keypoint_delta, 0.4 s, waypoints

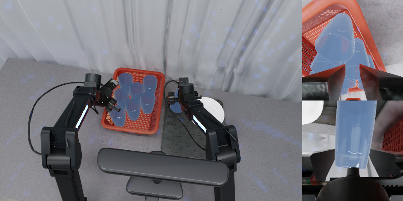R 169 939 569, -3 71 70, -100 1 -6, 63. L -163 881 484, 28 89 35, -81 3 58, 24. Camera 1048, 2 87 50, 100 -2 0

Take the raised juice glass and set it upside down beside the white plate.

R500496504456495504537493508 L500501499505502493497501499
